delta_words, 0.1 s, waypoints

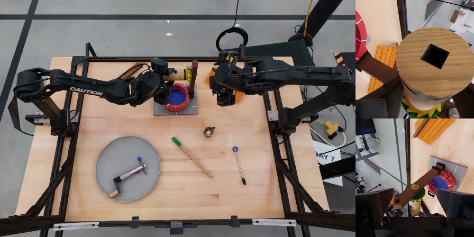R 151 686 429, -37 72 59, 4 65 -76, 79. L -8 744 468, 61 38 69, -1 -87 49, 44. Camera 933, 2 93 36, 100 -2 0

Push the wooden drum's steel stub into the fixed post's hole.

R near 1 tipaway 0 open 1 L right 1 tipaway 0 close 44
